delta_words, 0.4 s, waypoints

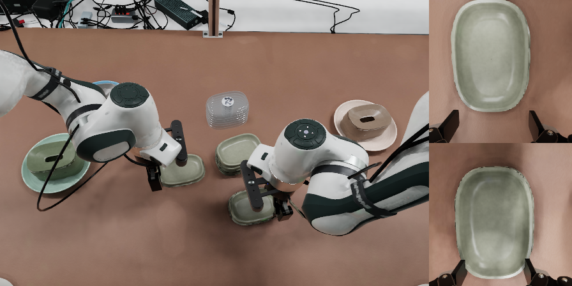R 171 787 277, 0 100 0, -21 0 98, 76. L -160 782 359, 0 100 -1, 20 -1 -98, 88. Camera 802, 1 86 51, 100 -1 0

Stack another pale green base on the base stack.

R left 6 up 62 away 36 ccw 3 close 10 L right 18 down 11 away 7 ccw 1
